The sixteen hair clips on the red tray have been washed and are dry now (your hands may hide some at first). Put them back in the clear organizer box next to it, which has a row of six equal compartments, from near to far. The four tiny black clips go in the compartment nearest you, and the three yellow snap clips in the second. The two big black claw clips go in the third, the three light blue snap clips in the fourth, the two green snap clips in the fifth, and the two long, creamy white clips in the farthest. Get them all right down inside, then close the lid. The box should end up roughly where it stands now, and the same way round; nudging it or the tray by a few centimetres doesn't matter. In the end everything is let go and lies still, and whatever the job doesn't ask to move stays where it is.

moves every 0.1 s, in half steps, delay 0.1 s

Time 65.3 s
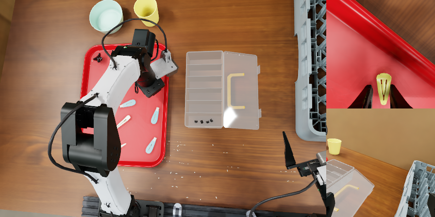C574 R545664267472501596593478528094 L446714308500600499558500419019

L502502498500500500494
L500502500500500500494
L500502498500500502495
L500502498500500502495
L500502498500500502495
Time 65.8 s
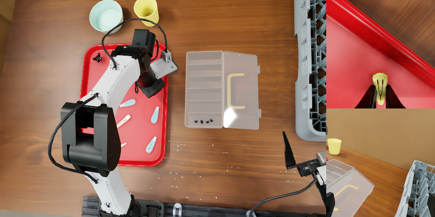C574 R545664267472501596593478528094 L447714308500600499558499419011

L500502498500500502495
L500488500504500500507
L500476500506500500500
L500452502514500499500
L500428504520500498500
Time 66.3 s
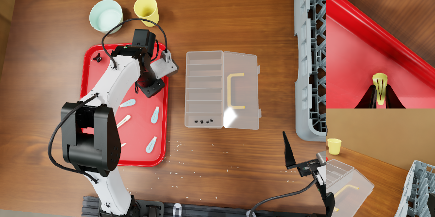C574 R545664267472501596593478528094 L447714308500600499558499419011

L506402498520506498500
L510392493514512499500
L524390478510524499500
L538384477512534499500
L554396472514538497500
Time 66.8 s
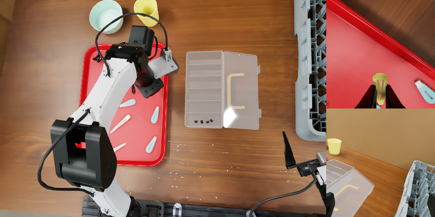C574 R545664267472501596593478528094 L449701305501600503552502415011

L564416469516538497500
L563438461512534497500
L565460453508532497500
L564474447506530498500
L566484443504530500500
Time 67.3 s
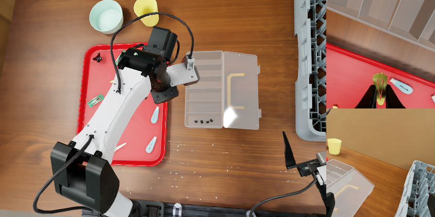C574 R545664267472501596593478528094 L464690298503600508530506405011

L568490449504530500500
L571494460506530498500
L566494469506528498500
L556498476504524500500
L547502484502520500500
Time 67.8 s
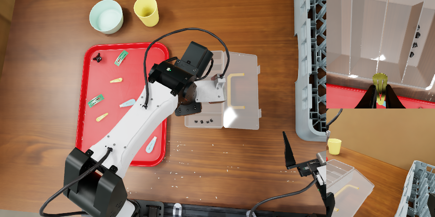C574 R545664267472501596593478528094 L480691290505600508509507401011

L542506495502518500500
L536504503502514500500
L527496506504510498500
L523492506506508498500
L521492506504506498500
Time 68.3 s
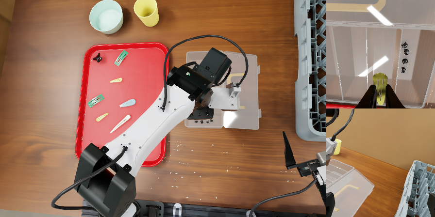C574 R545664267472501596593478528094 L487693287505600507499507400011

L523492506504504498500
L521494506
L520494504504504498500
L521494506
L517492507
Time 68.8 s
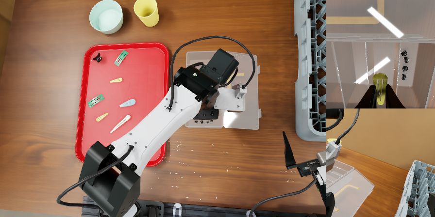C574 R545664267472501596593478528094 L491694287506600507496507400011

L511492507
L507490508
L505490508
L505490508
L505490508
L504492506
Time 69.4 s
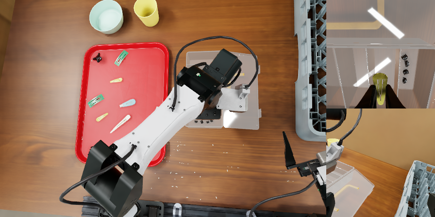C574 R545664267472501596593478528094 L492694288506600507495508400011

L502494504
L500496502
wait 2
L502510500498500502500
L504522500494498504500
L504534498490498507500
L502542496489498509500
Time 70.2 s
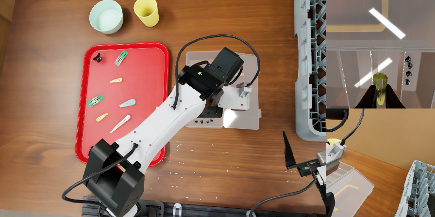C574 R545664267472501596593478528094 L494696289505600507495507400011

L500542494489498509500
L500540494491498509500
L498536494490498507500
L496532494490498507500
L496520494494498504514
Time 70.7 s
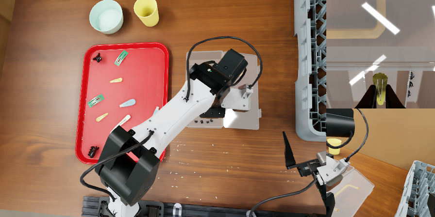C574 R545664267472501596593478528094 L494703288501600502495502400011

L498510496496498502505
L496504496
L496504496
L496506496
L496506496
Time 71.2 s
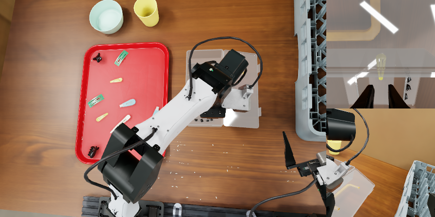C574 R545664267472501596593478528094 L494704288500600501495501400017

L496506496
L498494498500500500500
L498482498502500498500
L498464500506500494500
L500448502511500491500
L502430502515500487500
L500418502517500485500
L476428506511498489500
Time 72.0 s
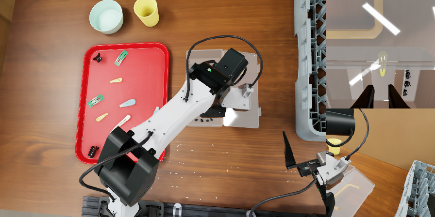C574 R545664267472501596593478528094 L494700289503600504496504400017

L451444512506498496500
L425464518502496498500
L412474527504496498500
L419480518
L421488514502502500500
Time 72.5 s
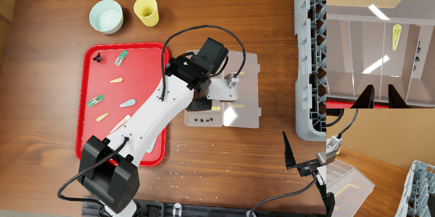C574 R545664267472501596593478528094 L484693294504600507502507400017

L419494514
L413496517500502500500
L435492511
L437490511504504498506
L433492511504504498506
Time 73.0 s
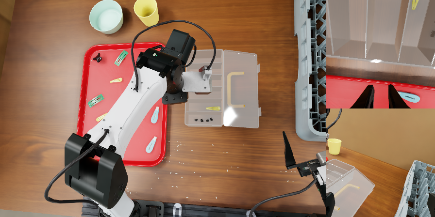C574 R545664267472501596593478528094 L469694298502600506505506400018

L417494517502502500500
L437492511
L439494511502504500500
L433498513502504500500
L417502519502500500500
